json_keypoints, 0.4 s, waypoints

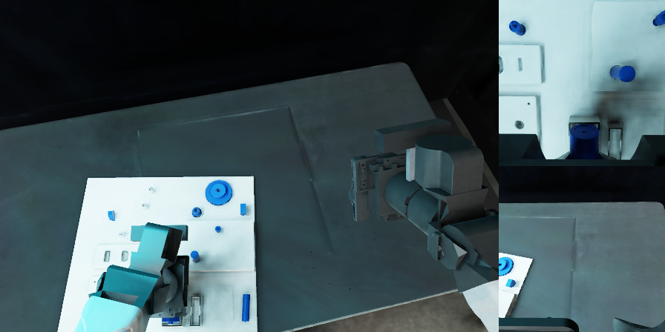R 335 -253 218, 72 0 -69, -1 -100 -1, 73. L 253 129 53, 21 -5 -98, -20 -98 0, 30. Camera 145 9 794, 44 -11 -89, -22 -98 1
{"right": {"points": [247.8, -253.0, 300.9, 334.9, -206.4, 218.4, 334.4, -299.5, 217.8]}, "left": {"points": [227.8, 135.1, 170.4, 248.2, 105.1, 53.4, 258.2, 153.8, 53.2]}}

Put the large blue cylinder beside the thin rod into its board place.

{"right": {"points": [247.8, -253.0, 300.6, 334.8, -206.4, 218.1, 334.3, -299.5, 217.5]}, "left": {"points": [233.4, 130.3, 157.0, 253.2, 117.9, 38.9, 257.2, 137.5, 39.2]}}
